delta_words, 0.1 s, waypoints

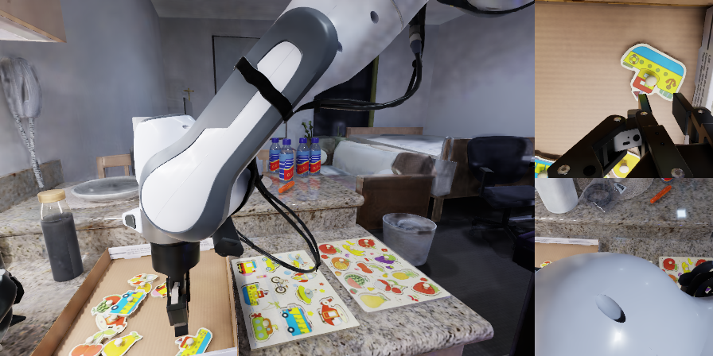R -150 352 375, -2 100 -1, 28 -1 -96, 26. Camera 413, 0 25 97, 100 0 0

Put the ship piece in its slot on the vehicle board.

R left 5 up 13 away 3 tipaway 1 ccw 1 tipright 1 open 1
